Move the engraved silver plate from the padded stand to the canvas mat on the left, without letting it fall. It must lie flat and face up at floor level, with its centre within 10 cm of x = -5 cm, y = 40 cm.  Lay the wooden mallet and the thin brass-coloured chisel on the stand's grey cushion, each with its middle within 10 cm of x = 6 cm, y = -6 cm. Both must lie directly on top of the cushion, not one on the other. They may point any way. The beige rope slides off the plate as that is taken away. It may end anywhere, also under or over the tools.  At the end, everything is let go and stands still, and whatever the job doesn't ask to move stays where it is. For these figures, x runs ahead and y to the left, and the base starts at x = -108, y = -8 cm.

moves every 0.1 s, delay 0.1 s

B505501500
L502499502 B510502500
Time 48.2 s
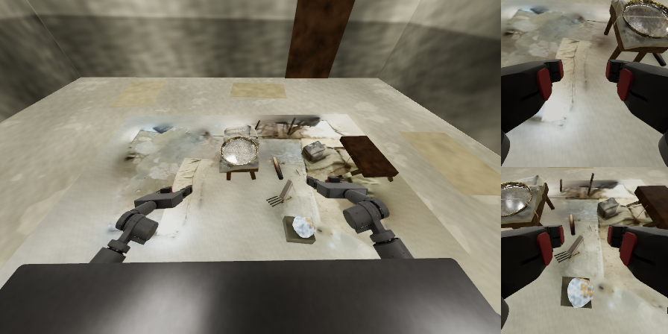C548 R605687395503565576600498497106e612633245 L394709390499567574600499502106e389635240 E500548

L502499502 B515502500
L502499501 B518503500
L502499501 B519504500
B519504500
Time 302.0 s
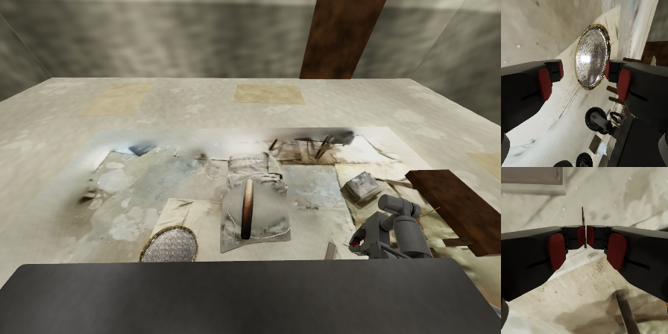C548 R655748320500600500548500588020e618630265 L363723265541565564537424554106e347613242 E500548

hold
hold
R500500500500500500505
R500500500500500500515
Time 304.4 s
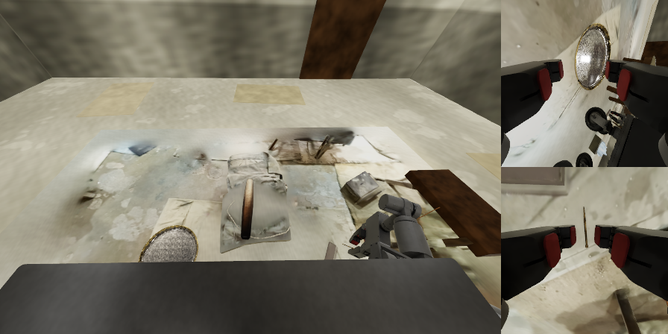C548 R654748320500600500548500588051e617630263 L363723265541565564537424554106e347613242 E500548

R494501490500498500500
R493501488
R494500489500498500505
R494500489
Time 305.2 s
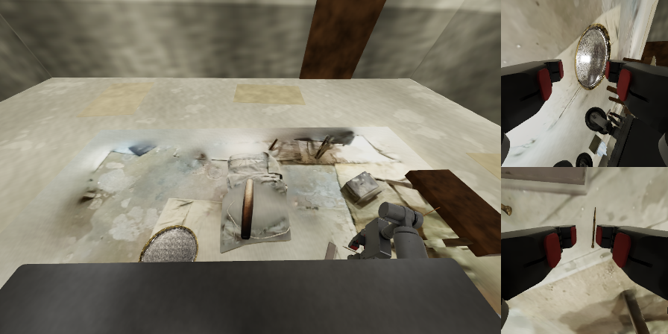C548 R650748311500600501544499590042e612634254 L363723265541565564537424554106e347613242 E500548

R492501486500498500506
R495500493
R496500493
R495500491499499500500
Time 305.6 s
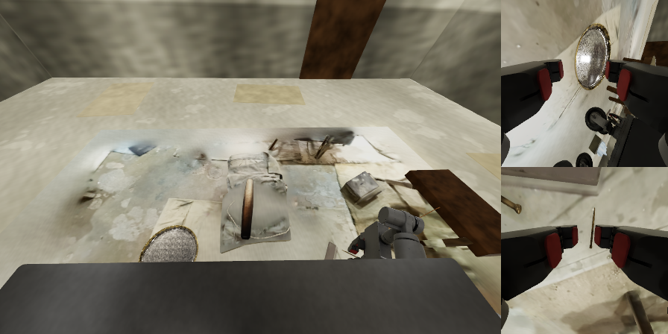C548 R647748307500600501542499591049e610635250 L363723265541565564537424554106e347613242 E500548

R494500490499498500506
R495500491
R497500495
R497500496500499500508
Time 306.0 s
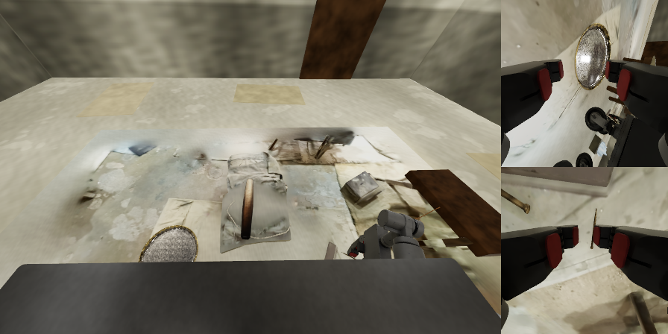C548 R645748303500600500541500591053e608635247 L363723265541565564537424554106e347613242 E500548

R497500495
R497500494
R497500494500499500500
R497500494
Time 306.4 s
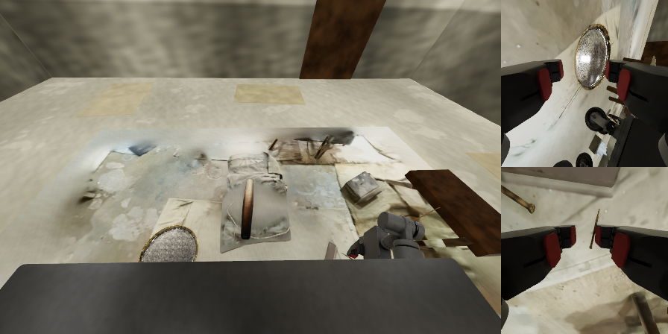C548 R644748301500600500539500592051e607636245 L363723265541565564537424554106e347613242 E500548

R497500495
R498500497500499501505
R498500498500499501506
R498500497
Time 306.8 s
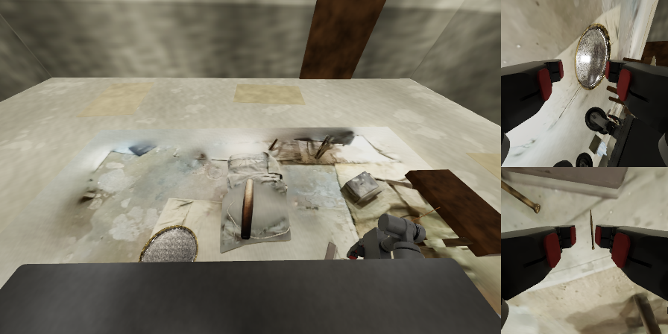C548 R643748299500600500538500592050e607636243 L363723265541565564537424554106e347613242 E500548

R498500496
R498500496
R498500496
R498500496
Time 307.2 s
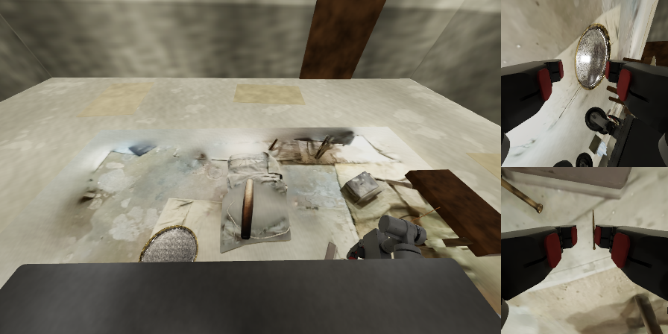C548 R643748298500600500538500592051e606636242 L363723265541565564537424554106e347613242 E500548

R498500498
R498500497
R498500497
R498500496
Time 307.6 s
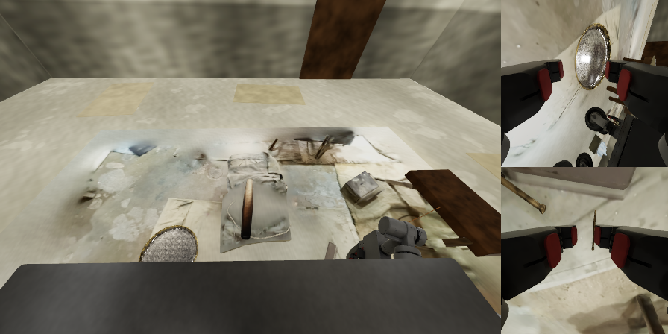C548 R642748297500600500538500592053e605636240 L363723265541565564537424554106e347613242 E500548

R499500497
hold
hold
hold
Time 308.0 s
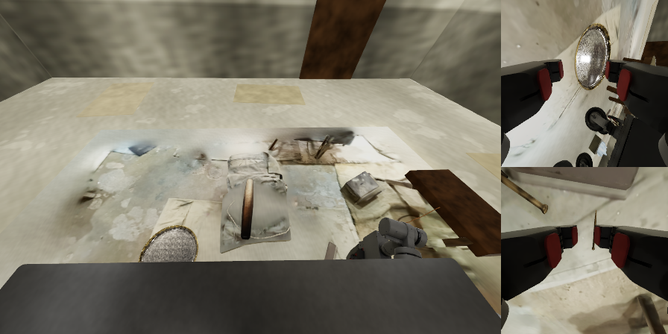C548 R642748296500600500538500592052e605636240 L363723265541565564537424554106e347613242 E500548

hold
hold
hold
hold
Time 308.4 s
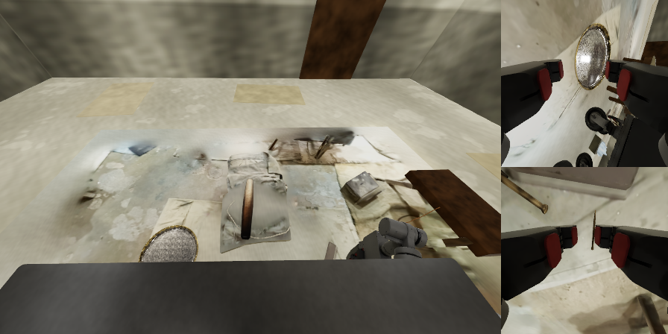C548 R642748296500600500538500592045e605636240 L363723265541565564537424554106e347613242 E500548

R500500501500499500506
hold
hold
R499500500500500500506
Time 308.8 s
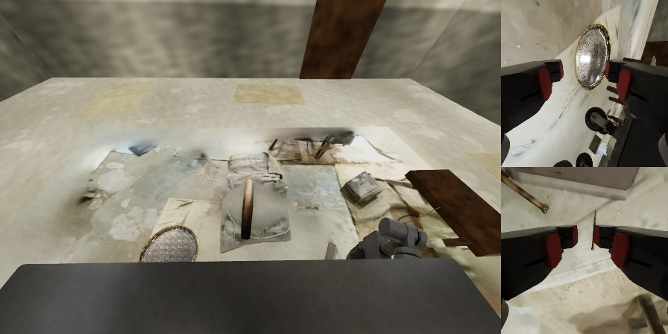C548 R641748296499600500538500593053e605636240 L363723265541565564537424554106e347613242 E500548

hold
hold
hold
hold
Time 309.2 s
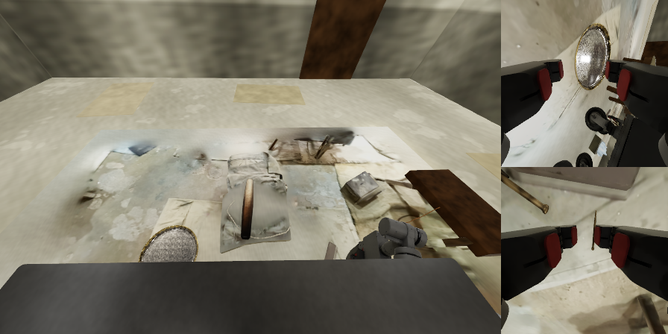C548 R641748296499600500538500593052e605636240 L363723265541565564537424554106e347613242 E500548

hold
hold
hold
hold
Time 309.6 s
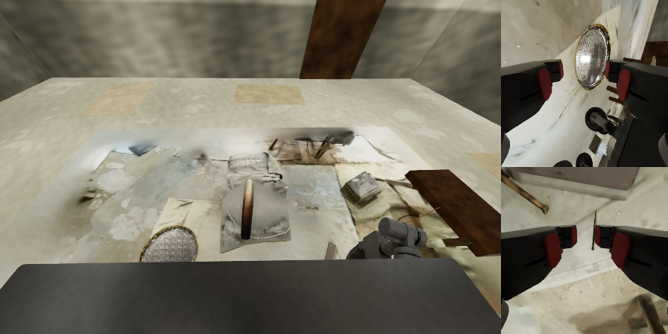C548 R641748296499600500538500593044e605636240 L363723265541565564537424554106e347613242 E500548

R500501499500500500507
hold
hold
hold
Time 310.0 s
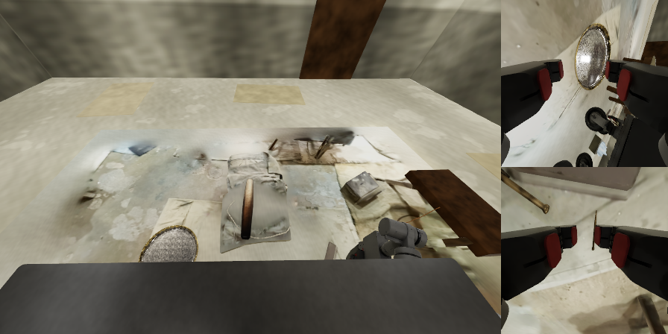C548 R641748296499600500538500593052e605636239 L363723265541565564537424554106e347613242 E500548

hold
hold
hold
hold
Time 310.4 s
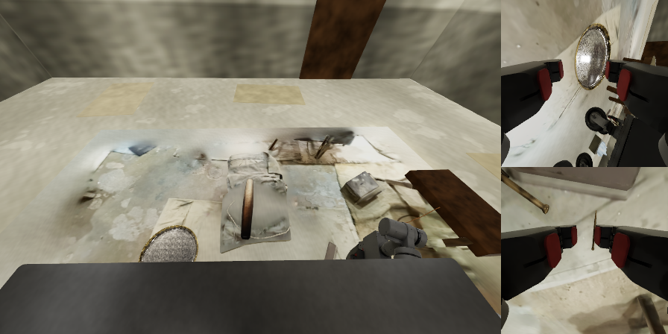C548 R641748296500600500538500593051e605636239 L363723265541565564537424554106e347613242 E500548

hold
hold
hold
hold
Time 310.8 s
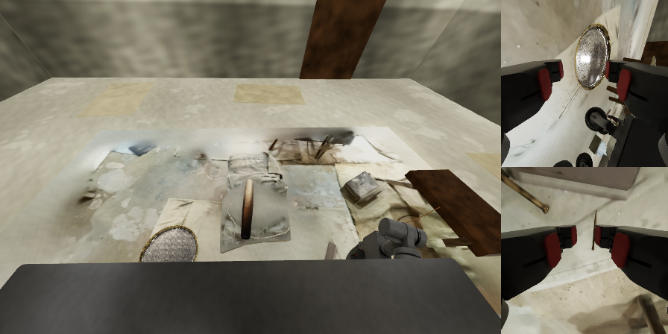C548 R641748296500600500538500593053e605636239 L363723265541565564537424554106e347613242 E500548

hold
hold
hold
hold
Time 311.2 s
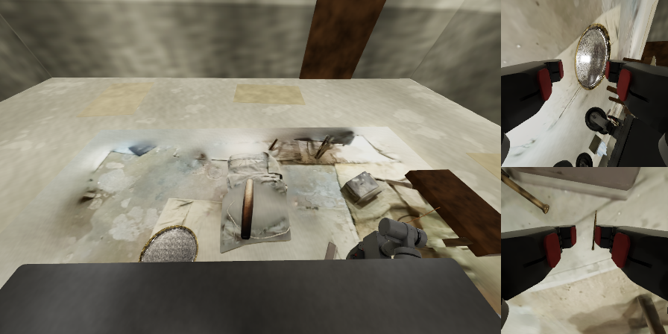C548 R641748296500600500538500593053e605636239 L363723265541565564537424554106e347613242 E500548

hold
hold
hold
hold
